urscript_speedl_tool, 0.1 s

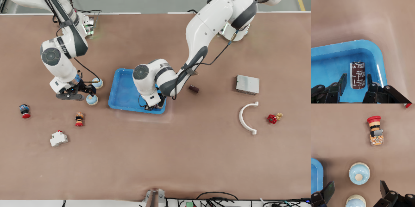R -398 931 382, -1 100 -2, -100 -1 3, 83. L -33 1018 352, 12 99 -7, -29 -3 -96, 39. Camera 1044, -1 94 33, 100 1 0

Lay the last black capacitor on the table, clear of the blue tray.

speedl(in_tool([0.000, -0.002, 0.005, 0.00, 0.00, 0.00]), a=5) # right
rq_move(1) # right
speedl(in_tool([0.000, 0.000, 0.000, 0.00, 0.00, 0.00]), a=5) # left
rq_move(135) # left
